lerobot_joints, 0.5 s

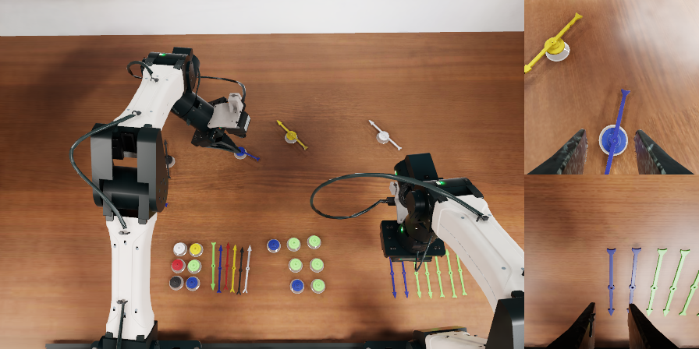R joints 6 83 45 -58 0 6, 189 -225 64, -10 -1 -99, 0 -100 1, 23. L joints -6 146 120 -74 43 102, 436 88 49, -20 -66 -72, -96 26 2, 35. Camera 9 28 897, 38 1 -92, 0 -100 -1
{"right_j1.pos": 5.6, "right_j2.pos": 82.6, "right_j3.pos": 44.7, "right_j4.pos": -58.3, "right_j5.pos": -0.3, "right_j6.pos": 5.8, "right_grip.pos": 24, "left_j1.pos": -5.9, "left_j2.pos": 145.8, "left_j3.pos": 119.7, "left_j4.pos": -74.2, "left_j5.pos": 42.7, "left_j6.pos": 102.4, "left_grip.pos": 37}

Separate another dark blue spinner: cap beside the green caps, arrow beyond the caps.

{"right_j1.pos": 5.6, "right_j2.pos": 82.2, "right_j3.pos": 44.9, "right_j4.pos": -58.4, "right_j5.pos": -0.3, "right_j6.pos": 5.8, "right_grip.pos": 26, "left_j1.pos": -5.5, "left_j2.pos": 145.9, "left_j3.pos": 118.4, "left_j4.pos": -73.3, "left_j5.pos": 43.4, "left_j6.pos": 103.3, "left_grip.pos": 37}
